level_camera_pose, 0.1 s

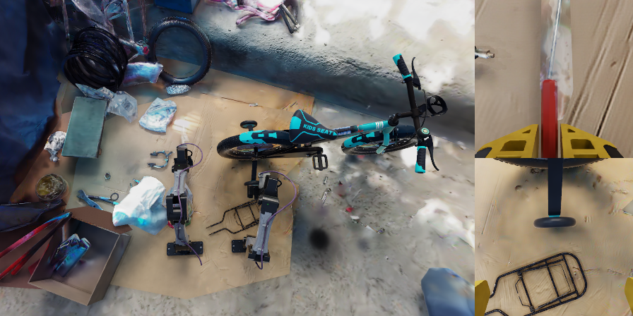R 214 1394 300, -4 89 45, 100 1 5, 93. L -206 1641 523, -7 86 50, 99 0 14, 11. Camera 1699, 6 95 31, 100 -7 0
R553849325496589545600501505093 L449910381493586550599500514011

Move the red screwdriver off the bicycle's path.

L449911381493586550599500514000
